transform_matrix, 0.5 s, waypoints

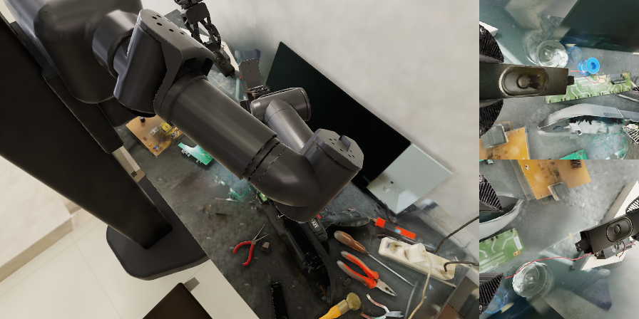R 297 -120 178, 27 60 -75, 92 -39 2, 67. L 364 135 198, 1 -57 -82, -100 5 -4, 41. Camera -115 -567 957, 30 35 -89, 75 -66 0
right matrix: 0.280 0.922 0.266 0.297 0.697 -0.386 0.605 -0.120 0.660 0.016 -0.751 0.178; gripper: 0.067
left matrix: -0.065 -0.998 0.010 0.364 -0.820 0.048 -0.571 0.135 0.569 -0.045 -0.821 0.198; gripper: 0.041

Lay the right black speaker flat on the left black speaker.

right matrix: 0.397 0.825 0.402 0.266 0.582 -0.565 0.585 -0.186 0.710 0.001 -0.704 0.192; gripper: 0.068
left matrix: 0.006 -0.994 0.110 0.442 -0.731 -0.079 -0.678 0.245 0.683 -0.076 -0.727 0.155; gripper: 0.000
